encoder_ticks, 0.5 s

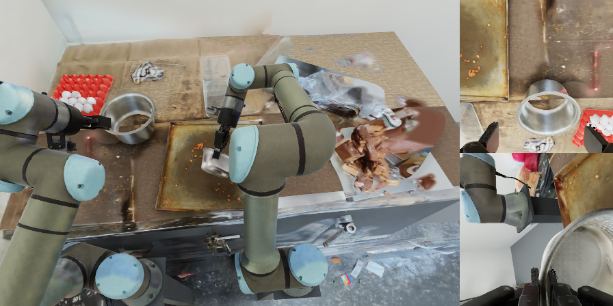R joints 92 -64 84 -53 -68 105, 389 -20 205, -79 35 -50, 46 -20 -86, 10. L joints 72 -127 111 -103 -82 -15, 373 329 431, 48 -1 -88, 1 100 0, 87. Camera -111 -47 1051, 51 -2 -86, -6 -100 -1
3098,1319,3005,1443,1276,3239,10,2868,606,3316,875,1110,1882,87

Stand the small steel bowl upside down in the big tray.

3200,1487,2960,1701,1506,3073,0,2868,606,3316,875,1110,1882,87
